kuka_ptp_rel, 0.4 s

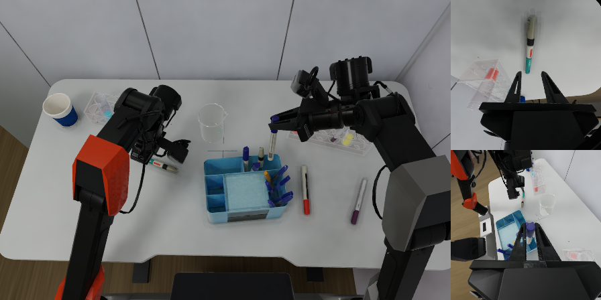R joints 13 119 -110 46 53 -33, 381 -104 244, 16 86 -48, 93 -29 -21, 15. L joints -23 141 -134 84 10 88, 391 216 72, 8 15 -99, -94 35 -2, 38. Camera 5 -5 853, 45 1 -89, 1 -100 -1

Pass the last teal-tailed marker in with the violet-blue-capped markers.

R: GRIP(0.0)
L: PTP_REL {A1 -0.25, A2 0.16, A3 1.42, A4 -1.22, A5 1.31, A6 0.76}
